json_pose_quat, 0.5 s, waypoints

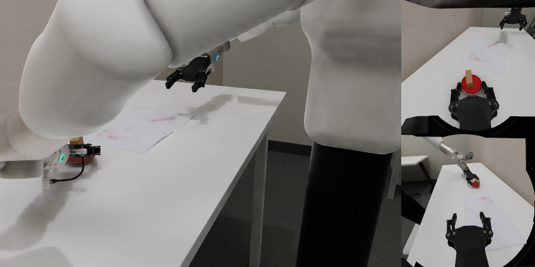R 418 -255 107, 12 92 -38, 99 -13 -1, 72. L 526 57 29, 33 -86 -38, -93 -36 0, 63. Camera 30 664 343, 32 -88 -35, -94 -34 0
{"right": {"position": [0.418, -0.255, 0.107], "rotation": [0.370, -0.624, -0.547, -0.418], "gripper": 0.072}, "left": {"position": [0.526, 0.057, 0.029], "rotation": [0.315, 0.686, -0.470, 0.458], "gripper": 0.063}}

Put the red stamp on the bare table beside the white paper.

{"left": {"position": [0.528, 0.054, 0.032], "rotation": [0.313, 0.687, -0.463, 0.464], "gripper": 0.042}}
